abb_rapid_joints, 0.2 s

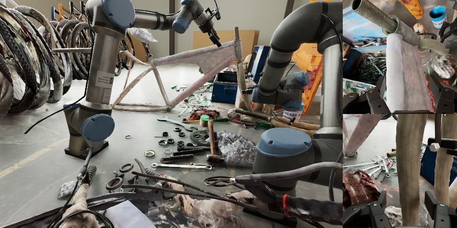R joints -87 -123 -109 16 139 -39, 668 -285 200, 49 78 -39, 87 -47 15, 60. L joints -112 -109 -71 -43 76 52, 657 -89 482, 57 -49 -66, -82 -31 -48, 68. Camera -500 -259 477, 85 36 -38, 38 -92 0
T_ROB_R: MoveAbsJ [-87.1,-123.5,-109.2,16.2,139.5,-39.4], vmax, fine, tool0;
T_ROB_R: g_MoveTo 59.6;
T_ROB_L: MoveAbsJ [-111.6,-108.8,-71.2,-42.6,75.6,51.6], vmax, fine, tool0;
T_ROB_L: g_MoveTo 67.8;

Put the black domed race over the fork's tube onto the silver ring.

T_ROB_R: g_MoveTo 60.0;
T_ROB_L: MoveAbsJ [-109.4,-100.7,-79.2,-45.5,70.9,55.4], vmax, fine, tool0;
T_ROB_L: g_MoveTo 68.3;
